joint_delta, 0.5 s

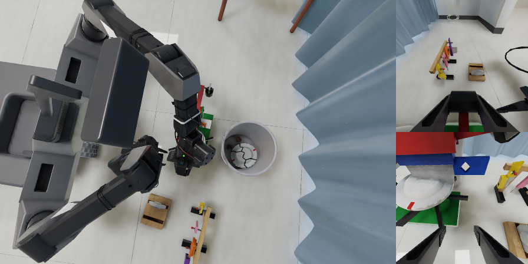R joints 50 149 -37 -80 -46 25, 216 -78 194, 54 1 -84, 1 -100 -1, 46. L joints -47 139 -103 5 -8 57, 310 -120 284, -5 -63 -77, -100 7 0, 36. Camera 365 -89 1080, -2 16 -99, 99 15 0

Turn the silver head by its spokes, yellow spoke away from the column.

R525539407532479492501 L503506501490493502464
